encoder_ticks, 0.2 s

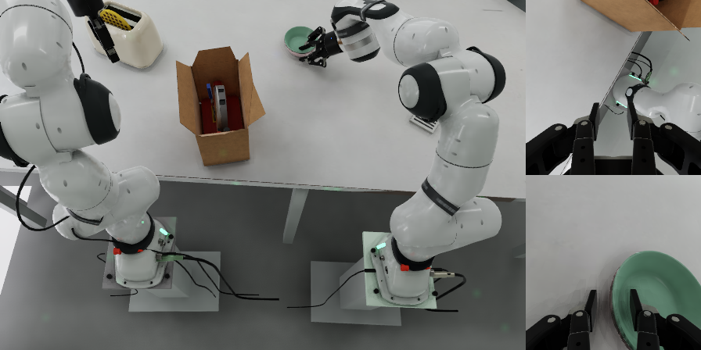R joints 8 31 11 -105 69 144 -140, 653 -74 29, 18 72 -67, 94 8 34, 38. L joints 30 -11 -18 -105 -13 66 70, 367 443 307, -43 -28 -86, -70 -49 51, 34. Camera -313 19 1129, 41 2 -91, 6 -100 1
2144,2398,2175,857,2834,3687,453,38,2385,1922,1847,852,1904,2798,2840,34

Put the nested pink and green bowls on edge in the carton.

2144,2398,2175,857,2834,3687,453,34,2385,1922,1847,852,1904,2798,2840,34
